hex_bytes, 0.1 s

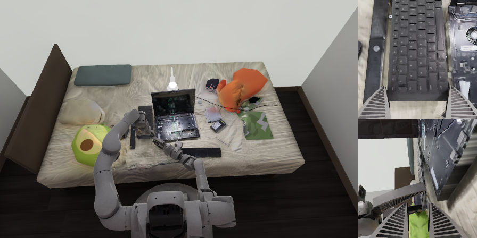R -182 1369 729, -81 10 58, 2 99 -15, 39. L -250 1380 768, -4 98 18, 99 2 11, 116. Camera 1422, 0 83 56, 100 0 0

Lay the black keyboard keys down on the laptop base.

7FB7FA83B800800800AAB8048007D980080080014A
